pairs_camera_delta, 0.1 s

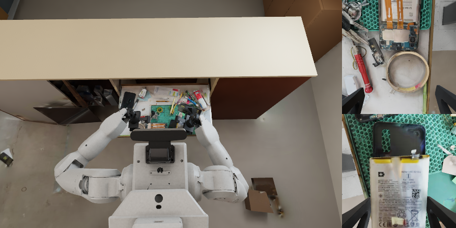R 94 83 1401, -33 24 91, 23 -92 32, 66. L -219 66 1362, 18 33 93, -1 94 -33, 85. Camera 1404, 0 -32 -95

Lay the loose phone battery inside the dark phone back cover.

R: position x=-10 y=+0 z=+2 rotation rx=+0.2 ry=-1.3 rz=-0.7 grip=-41 | L: position x=-9 y=-1 z=+0 rotation rx=+0.3 ry=-1.0 rz=+0.1 grip=+1
